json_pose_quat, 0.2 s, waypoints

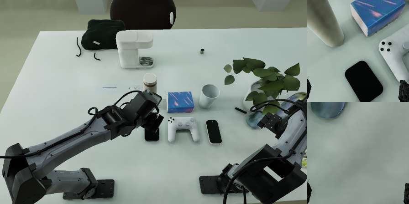R 153 -463 160, 16 -18 -97, -75 -66 0, 94. L 247 28 191, 57 -34 -74, -57 -82 -6, 93. Camera -118 35 826, 55 -3 -83, -4 -100 2
{"right": {"position": [0.153, -0.463, 0.160], "rotation": [0.052, 0.905, -0.407, 0.111], "gripper": 0.094}, "left": {"position": [0.247, 0.028, 0.191], "rotation": [0.077, 0.888, -0.289, 0.349], "gripper": 0.093}}

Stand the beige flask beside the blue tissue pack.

{"right": {"position": [0.153, -0.463, 0.161]}, "left": {"position": [0.233, 0.058, 0.205], "rotation": [0.090, 0.885, -0.289, 0.353], "gripper": 0.094}}
